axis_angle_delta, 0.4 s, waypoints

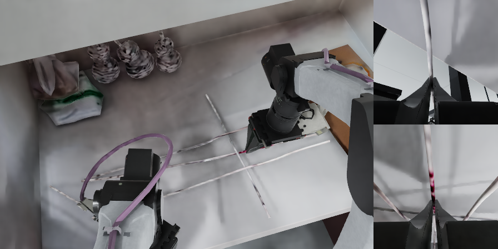R 322 -184 36, -1 9 -100, -100 10 2, 3. L 174 71 46, -1 0 -100, 57 -82 0, 3. Camera 39 80 750, 47 -18 -86, -36 -93 0

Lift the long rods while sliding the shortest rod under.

right position: 0.6 0.7 0.2; rotation: 0.84 -0.30 0.45 4.1; gripper: 0.0
left position: 0.0 0.0 0.0; rotation: 0.69 -0.39 -0.61 0.1; gripper: 0.0
